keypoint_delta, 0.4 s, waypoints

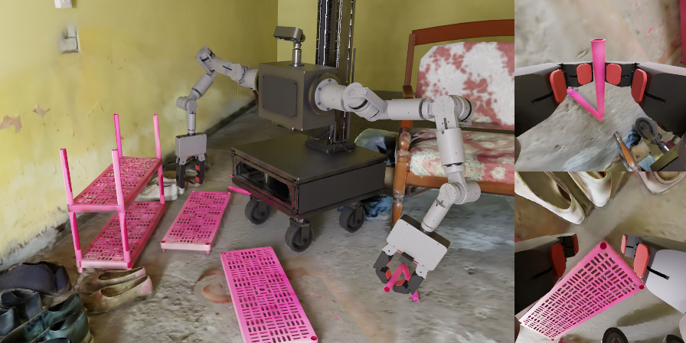R -381 946 2398, -7 100 1, 76 4 65, 106. L 480 948 1400, -24 92 30, -74 -37 57, 2. Camera 1042, 0 34 94, 100 0 0

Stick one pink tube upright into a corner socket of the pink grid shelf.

R500500500503500503497500497 L318414527436455518414460517
